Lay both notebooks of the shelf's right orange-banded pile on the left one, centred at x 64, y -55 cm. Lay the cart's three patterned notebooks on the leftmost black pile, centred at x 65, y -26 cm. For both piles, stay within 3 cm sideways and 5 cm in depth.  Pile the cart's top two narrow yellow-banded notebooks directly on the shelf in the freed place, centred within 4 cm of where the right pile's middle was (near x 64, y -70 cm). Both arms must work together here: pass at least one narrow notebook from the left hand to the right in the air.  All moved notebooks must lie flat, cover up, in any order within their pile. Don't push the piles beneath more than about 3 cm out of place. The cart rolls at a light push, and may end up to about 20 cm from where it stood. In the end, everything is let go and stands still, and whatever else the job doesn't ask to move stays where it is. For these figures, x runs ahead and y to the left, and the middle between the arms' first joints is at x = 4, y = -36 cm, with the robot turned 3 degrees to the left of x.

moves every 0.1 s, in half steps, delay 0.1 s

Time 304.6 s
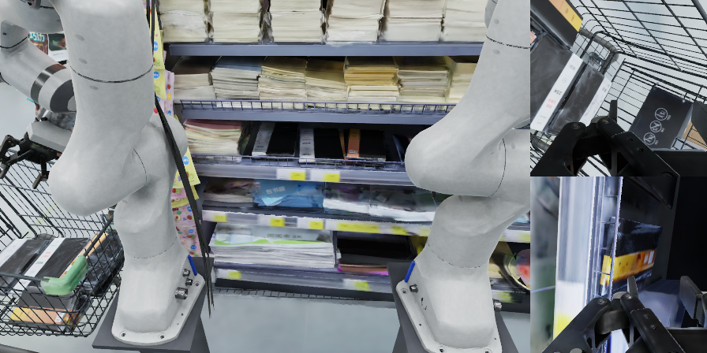C537 R613655483492551586496414551044e595513395 L339634426439569462441428463069e437510384

R495490477
R498494480
R502494482
R506494487
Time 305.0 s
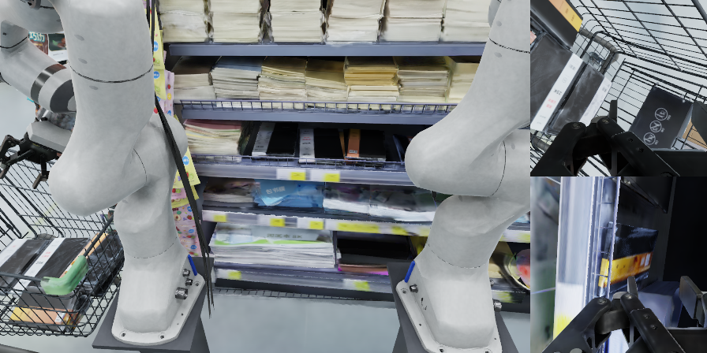C537 R611653481491550586496413550044e594512391 L339634426439569462441428463069e437510384

R505494491
R502496496
hold
hold
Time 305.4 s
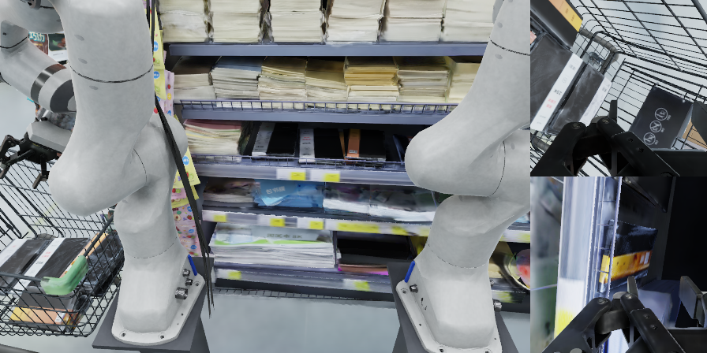C537 R612652479491550586495413550044e594511389 L339634426439569462441428463069e437510384

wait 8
L496504498498498498500e493500505
L483512488493492489500e473500521
L467526476488484478500e440502543
L447548468484476462500e400508565
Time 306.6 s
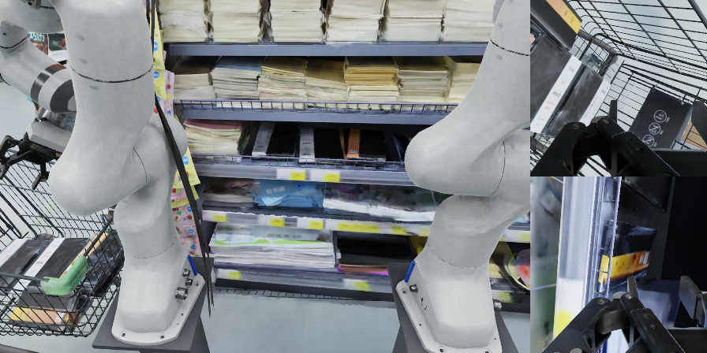C537 R612652479491550586494413549044e594511388 L339634424440569460441428463069e436510385

L432576462482470446500e352518579
L428604463486466430500e311532580
L432630466493464421500e282552569
L439646473504464416500e271570549
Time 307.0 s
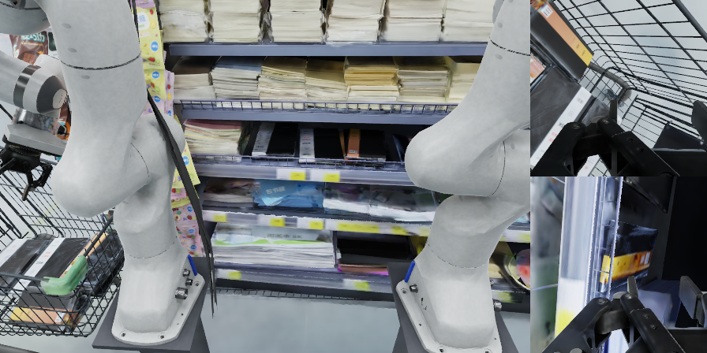C537 R612652479491550586495413550044e594511389 L334641417463577447433439458069e423511391

L449650486514466415500e274584520
L460640501526470420500e293592494
L466618512528476433500e329588480
L474586519524484450500e376570477
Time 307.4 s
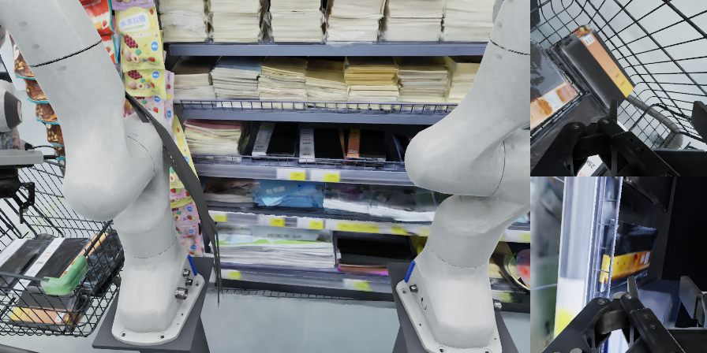C537 R612652479491550586494413550044e594511389 L329659411504585448424468443069e398519396

L480550520518492470500e421548485
L484524520512498483500
L488508517507502491500
L488500513505502493500
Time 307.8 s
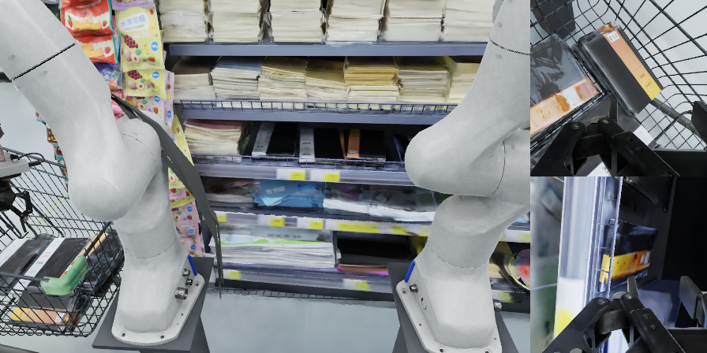C537 R612652479491550586494413550044e594511389 L328667412519587454425483437069e386525393

L489500507505502493500
L487502505505500493500
L488504501505500495500
L492506501
